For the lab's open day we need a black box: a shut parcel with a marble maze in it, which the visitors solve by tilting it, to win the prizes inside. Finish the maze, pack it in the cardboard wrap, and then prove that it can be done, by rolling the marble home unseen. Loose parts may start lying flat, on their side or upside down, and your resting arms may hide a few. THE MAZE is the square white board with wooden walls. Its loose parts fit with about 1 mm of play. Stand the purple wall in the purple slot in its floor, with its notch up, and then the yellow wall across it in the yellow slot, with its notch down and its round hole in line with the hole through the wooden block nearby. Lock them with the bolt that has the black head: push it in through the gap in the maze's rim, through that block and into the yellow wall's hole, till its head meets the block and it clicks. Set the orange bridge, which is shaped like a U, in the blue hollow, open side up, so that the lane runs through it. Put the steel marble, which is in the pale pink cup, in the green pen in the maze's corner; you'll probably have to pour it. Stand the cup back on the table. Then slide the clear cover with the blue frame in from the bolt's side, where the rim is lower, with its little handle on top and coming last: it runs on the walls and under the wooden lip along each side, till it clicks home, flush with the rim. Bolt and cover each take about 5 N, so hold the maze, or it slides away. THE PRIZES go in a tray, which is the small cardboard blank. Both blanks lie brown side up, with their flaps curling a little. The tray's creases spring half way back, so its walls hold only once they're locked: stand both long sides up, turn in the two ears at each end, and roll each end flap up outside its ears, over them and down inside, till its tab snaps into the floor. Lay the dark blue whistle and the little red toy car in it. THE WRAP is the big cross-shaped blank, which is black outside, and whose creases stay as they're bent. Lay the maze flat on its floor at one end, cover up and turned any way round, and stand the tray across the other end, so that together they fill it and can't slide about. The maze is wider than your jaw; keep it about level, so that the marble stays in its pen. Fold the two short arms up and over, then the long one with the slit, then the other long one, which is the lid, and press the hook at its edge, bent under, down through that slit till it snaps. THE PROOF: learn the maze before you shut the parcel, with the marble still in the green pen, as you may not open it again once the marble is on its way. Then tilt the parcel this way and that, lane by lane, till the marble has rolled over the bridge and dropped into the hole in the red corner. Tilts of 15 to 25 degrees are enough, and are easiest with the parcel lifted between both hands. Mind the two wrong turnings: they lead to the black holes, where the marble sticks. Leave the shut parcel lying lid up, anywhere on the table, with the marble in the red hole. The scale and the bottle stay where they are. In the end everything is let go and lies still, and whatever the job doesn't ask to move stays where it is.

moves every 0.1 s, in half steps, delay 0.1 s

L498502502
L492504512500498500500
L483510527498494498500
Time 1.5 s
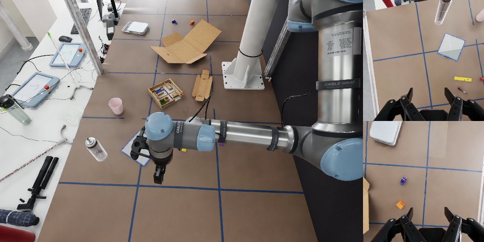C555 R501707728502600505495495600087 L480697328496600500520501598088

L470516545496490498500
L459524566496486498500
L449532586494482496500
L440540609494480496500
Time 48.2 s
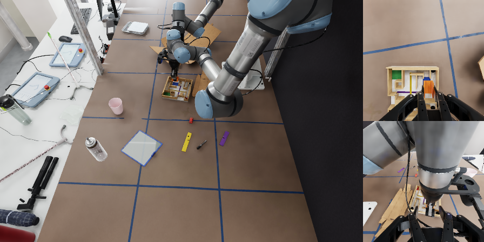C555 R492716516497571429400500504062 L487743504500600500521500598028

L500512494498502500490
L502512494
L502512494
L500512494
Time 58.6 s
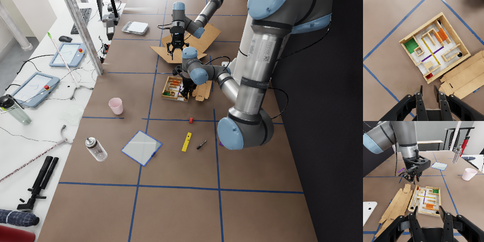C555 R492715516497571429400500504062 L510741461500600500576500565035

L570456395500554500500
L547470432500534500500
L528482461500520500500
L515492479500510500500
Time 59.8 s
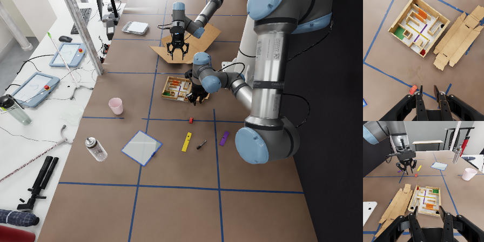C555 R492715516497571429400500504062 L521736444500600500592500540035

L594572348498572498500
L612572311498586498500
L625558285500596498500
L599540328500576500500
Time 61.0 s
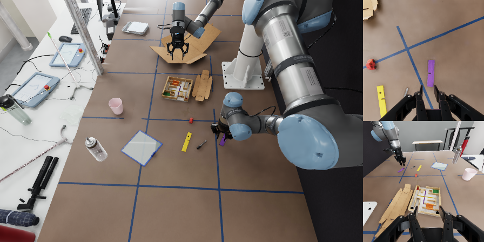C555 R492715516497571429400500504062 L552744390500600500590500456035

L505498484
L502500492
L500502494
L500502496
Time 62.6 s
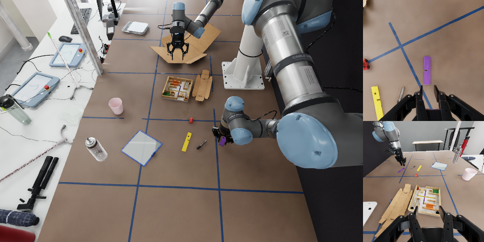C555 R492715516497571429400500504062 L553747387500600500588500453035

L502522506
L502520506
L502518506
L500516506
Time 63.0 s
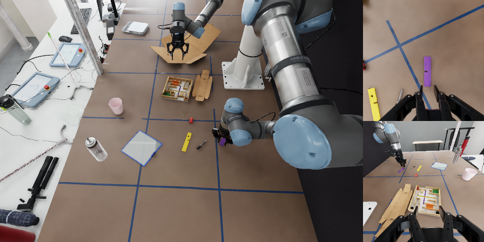C555 R492715516497571429400500504062 L553750387500600500588500453035

L500514504
L500512504
L500512504
L500510504
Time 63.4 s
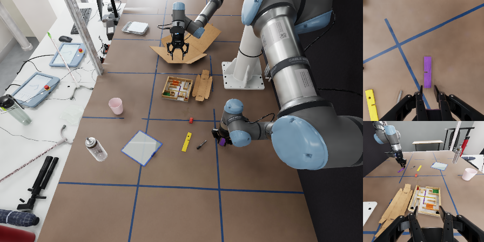C555 R492715516497571429400500504062 L553752387500600500588500453035

L500510504
L500510504
L500510504
L500510504
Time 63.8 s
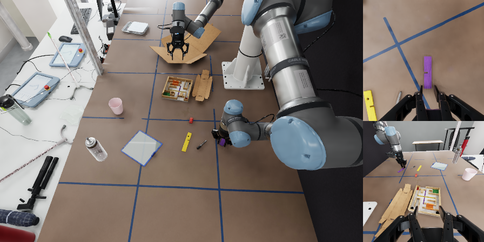C555 R492715516497571429400500504062 L553753387500600500588500453035

L500508504
L500508504
L502508504
L502508504
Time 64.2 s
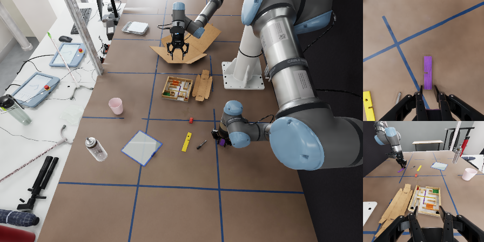C555 R492715516497571429400500504062 L553754387500600500588500453035

L502508504
L500508506
L500506506
L500504506
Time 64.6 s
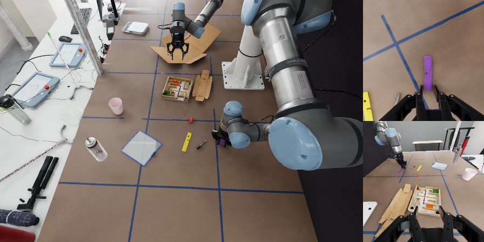C555 R492715516497571429400500504062 L553755387500600500588500453035

L500504504
L500502504
hold
L500500500
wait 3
L500500500500500500465
L500500500500500500465
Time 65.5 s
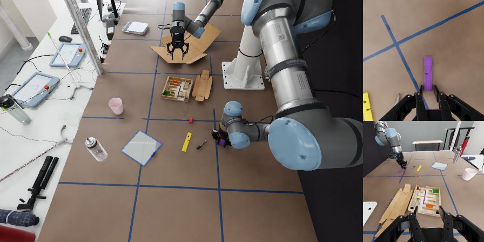C555 R492715516497571429400500504062 L553755387500600500588500453035

L500500500500500500465
hold
L500500500500500500474
L500500500500500500479
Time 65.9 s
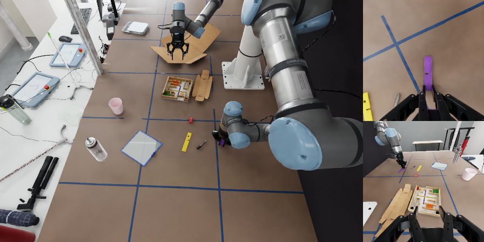C555 R492715516497571429400500504062 L553755387500600500588500453021

L500500500500500500479
L500500500500500500479
L500488500
L500476500
L500464502
L500456500
L500452500
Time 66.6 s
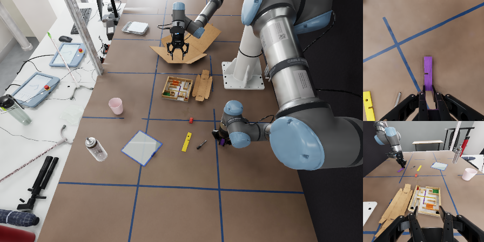C555 R492715516497571429400500504062 L553753387500600500588500453021

L498450500
L498448500
L498456500
L500468500
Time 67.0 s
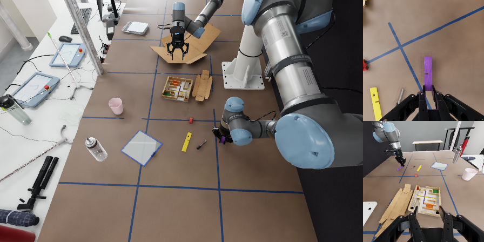C555 R492715516497571429400500504062 L553747387500600500588500453021

L500478500
L500488500
L500492500
L500496500
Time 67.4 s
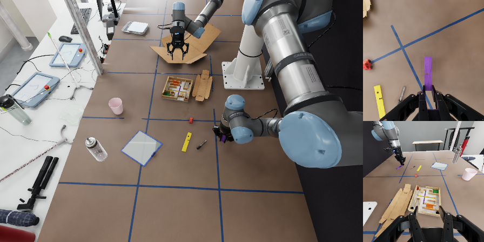C555 R492715516497571429400500504062 L553744387500600500588500453021

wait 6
L494504512502502502490
L476516549510508504490
L444528602522516509490
L403540670537528515490
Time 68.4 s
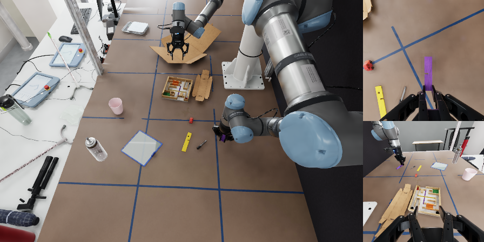C555 R492715516497571429400500504062 L552744389500600502588501452021

L357538736551538524490
L376528701543534520490
L342510743549540528490
L379500681535530523490
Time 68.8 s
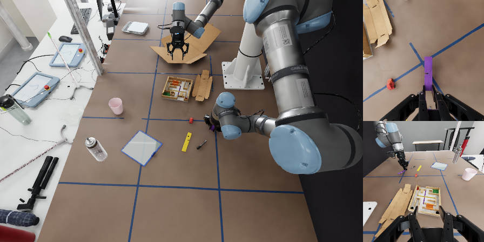C555 R492715516497571429400500504062 L539749411494598519580516443021

L341478727541538532490
L375476673531530527490
L335448719538540537490
L371454669529530529490
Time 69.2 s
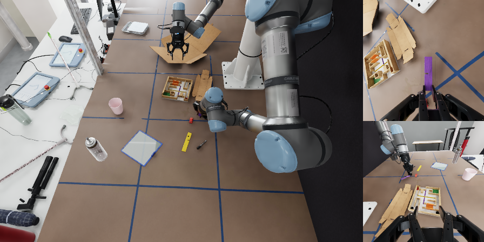C555 R492715516497571429400500504062 L522748435487593535569534436021

L334424709536538541490
L372436659527528531490
L347406686530534541490
L338386695530536545490
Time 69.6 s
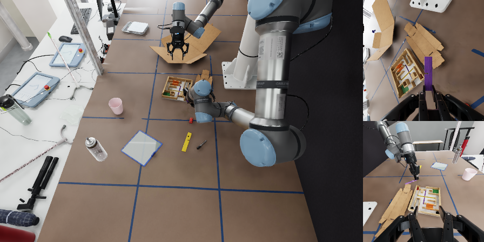C555 R492715516497571429400500504062 L505741458480585550553552433021

L368402655524530537490
L376398645521528535490
L404416612517522529490
L433440577511516520490
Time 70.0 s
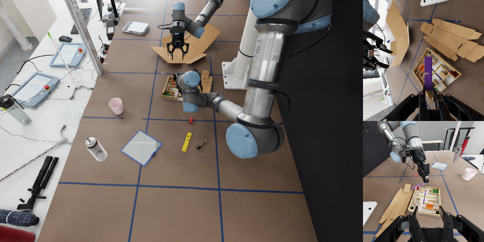C555 R492715516497571429400500504062 L488729478475575561535566434021

L458460550507510514490
L477478527504506508490
L489490514
L494496506
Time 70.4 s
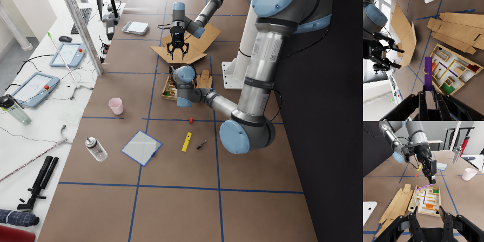C555 R492715516497571429400500504062 L482723485473571565527570434021

L496498504
hold
hold
hold
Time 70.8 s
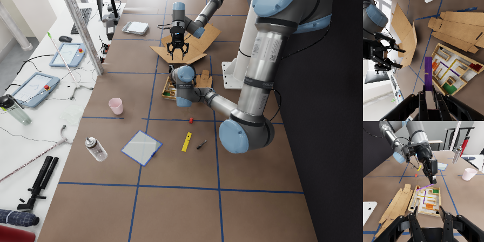C555 R492715516497571429400500504062 L481723485473570566526571435021

R500500498500502498500
R498502494500506492500
R498504488501512482500
R497508480501518470500
R495510472502526456500
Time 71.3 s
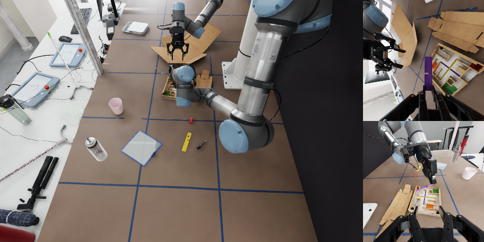C555 R492716515498571429400503506062 L481723486473570566526571435021

R493510466504534446500
R490508460505540436500
R490508454507546428500
R490504450511548423500
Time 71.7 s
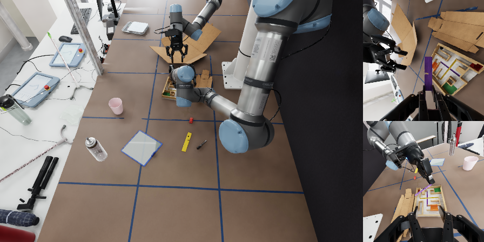C555 R491717511504571430405524519062 L481723485473570566526571435021

R490502448513552419500
R490498448515552417500
R490494450517552417500
R490490452519552421500
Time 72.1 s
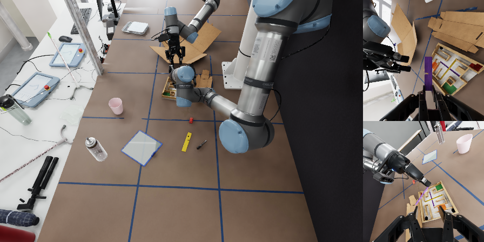C555 R491718505513572432423551539062 L481723485473570566526571435021

R490486456519548425500
R490486460519544433500
R493486466518538441500
R493488474514532453500
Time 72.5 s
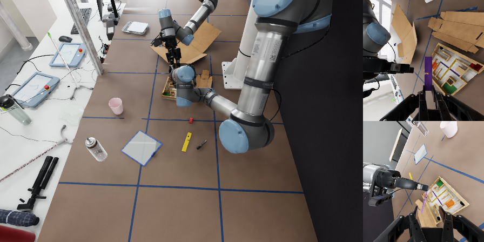C555 R490716499522571434452567556062 L481723485473570566526571435021

R493490482511524466500
R496492488507516478500
R496494494504508488500
R496496496502504494500
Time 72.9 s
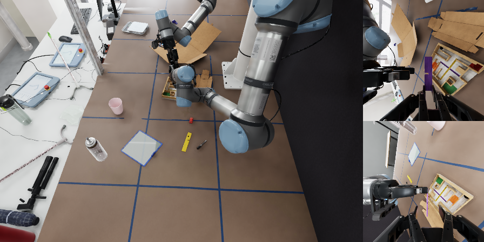C555 R489715497527571435470571564062 L481723485473570566526571435021

R496496498
R496498500
hold
hold
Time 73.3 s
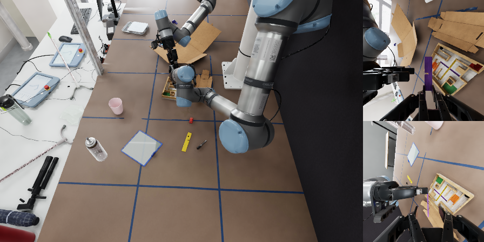C555 R489715496527571435472571565062 L481723485473570566526571435021

hold
hold
R504506494500500500460
R506512488500500500460
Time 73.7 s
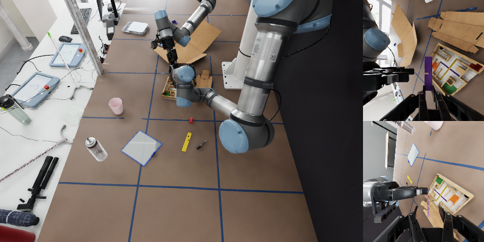C555 R489715496527570435473571565062 L481723485473570566526571435021

R507516484502500500460
R509520480
R513522479502500500468
R511522480502502500484
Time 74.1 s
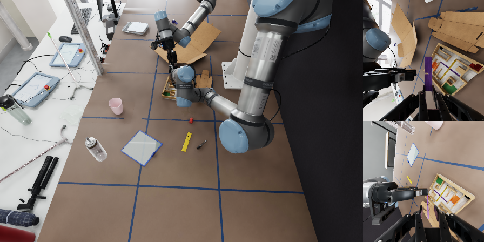C555 R489716495527571435472571565030 L481723485473570566526571435021

R511520482
R511518484
R509516484
R509516486
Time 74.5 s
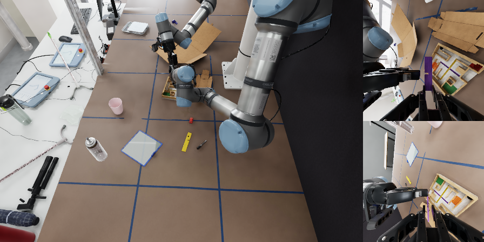C555 R489718493526571435473570566021 L481723485473570566526571435021

R510512488
R510512490
R510510490
R508510490
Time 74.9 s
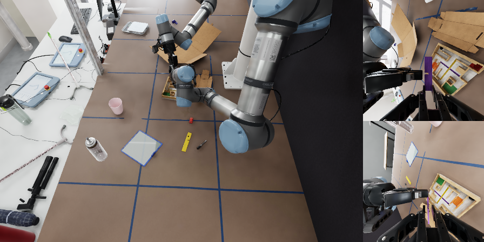C555 R490720492526571435473570566021 L481723485473570566526571435021

R508510490
R508510492
R508510492
R508510492
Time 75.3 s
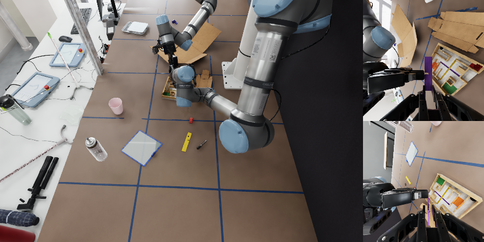C555 R490721491526571435473570566021 L481723485473570566526571435021

R508510492
R508508492
R508508492
R510508492
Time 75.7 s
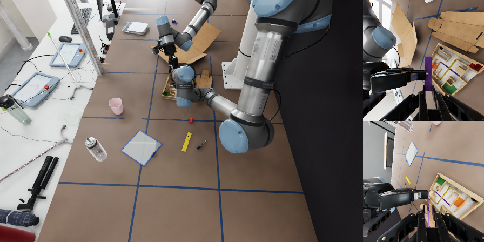C555 R490721491526571435473570566021 L481723485473570566526571435021

R510508492
R510508492
R508508492
R508508494
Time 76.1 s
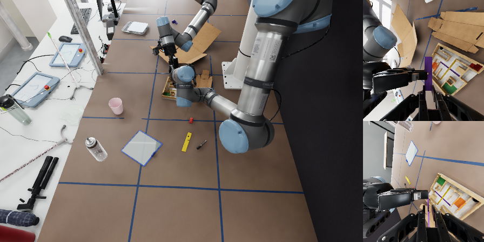C555 R491722490526571435473570566021 L481723485473570566526571435021

R506506494
R506506496
R506504496
R506504496
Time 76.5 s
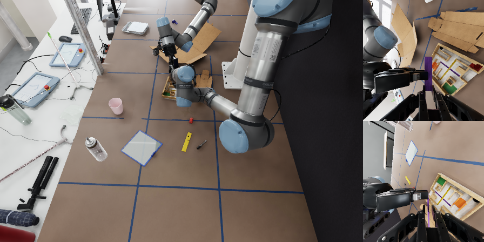C555 R491722490526571435473570566021 L481723485473570566526571435021

R506502498
R504502498
hold
hold
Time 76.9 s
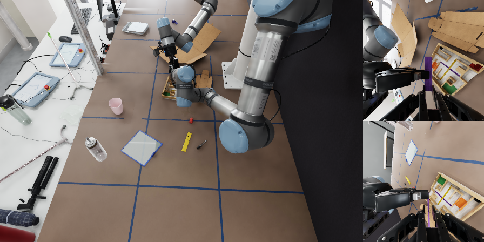C555 R492723489527571435473570566021 L481723485473570566526571435021

hold
hold
R500500500500500500478
R500500500500500500478
R500500500500500500478
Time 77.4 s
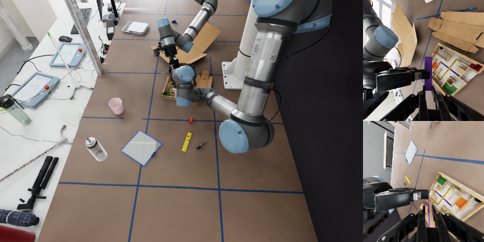C555 R492723489527571435473570566021 L481723485473570566526571435021

hold
R500500500500500500486
hold
hold
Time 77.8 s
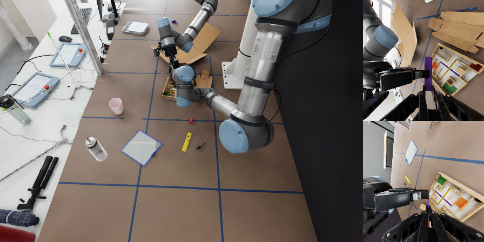C555 R492723489527571435473570566004 L481723485473570566526571435021

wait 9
L500500500500500500522
L500500500500500500522
L500500500500500500522
L500500500500500500522
